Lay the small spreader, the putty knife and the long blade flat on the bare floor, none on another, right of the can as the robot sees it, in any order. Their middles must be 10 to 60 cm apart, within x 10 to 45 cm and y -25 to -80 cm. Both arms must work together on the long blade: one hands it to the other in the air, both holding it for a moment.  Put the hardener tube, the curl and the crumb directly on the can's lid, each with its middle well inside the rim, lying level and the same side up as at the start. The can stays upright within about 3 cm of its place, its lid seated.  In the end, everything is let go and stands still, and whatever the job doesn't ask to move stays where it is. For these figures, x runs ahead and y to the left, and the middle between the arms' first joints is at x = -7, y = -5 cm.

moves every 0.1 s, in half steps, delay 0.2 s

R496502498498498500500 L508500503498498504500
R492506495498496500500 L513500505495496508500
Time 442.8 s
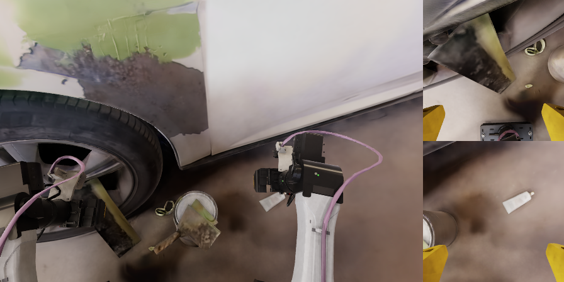C549 R548643329497588547600503500094 L411646308502590544600498500094

R481514488494490497500 L531510509492486515500
R470522481490484495500 L541520511490474521500
R453530469489474493500 L540538506496456522500
R446532458487470489500 L524554499502438522500
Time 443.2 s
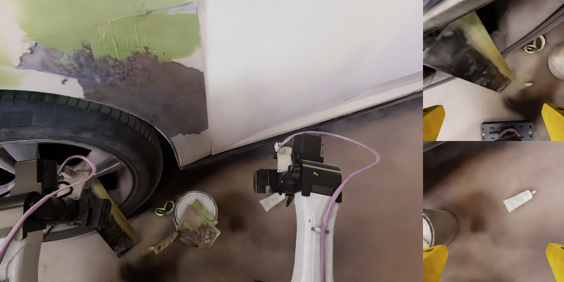C549 R546645329496590544600503503094 L419647309498591541600504496094

R443536452485466486500 L505562494512426521500
R441538451483464486500 L495558493522422519500
R443542452483464486500 L486554498531420515500
R445544452481464486500 L484552500535422512500
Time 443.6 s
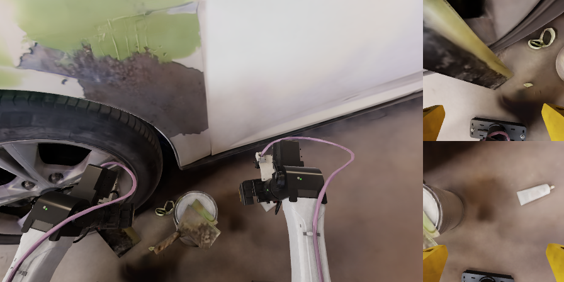C549 R535652323492593535598501521094 L426659307480591535598516516094

R445544450481464486500 L481554506537426512500
R445542452483464486500 L479554510537430512500
R445542452483464486500 L476554514535432512500
R447542452483466486500 L476554519535436514500
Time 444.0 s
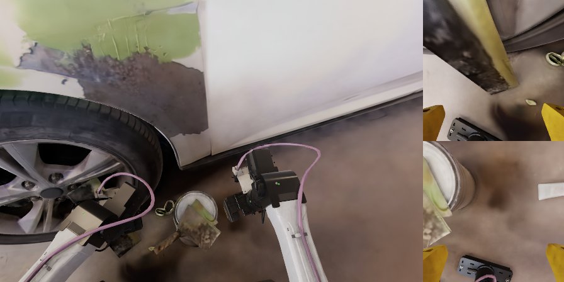C549 R525659317491596524592499539094 L426669307464586536588518543094

R447542452483468486500 L473550523531442515500
R447544452481468486500 L473544523529450515500
R450544458481472486500 L476530521525460515500
R460540465483476486500 L478518518521470512500
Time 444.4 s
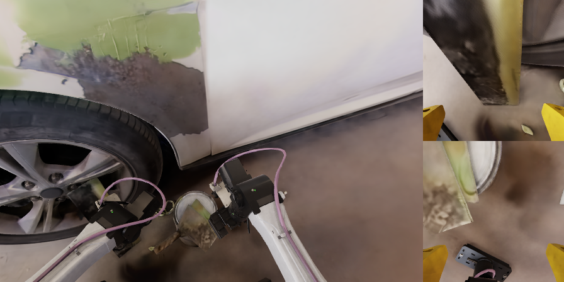C549 R513666308492599513579499561094 L424681309448579533569516570094

R469534470485482488500 L478510514517478512500
R482522482493490491500 L481502506511486511500
R485518486495492493500 L480500502507490511500
R485516488495492493500 L480498498503492512500
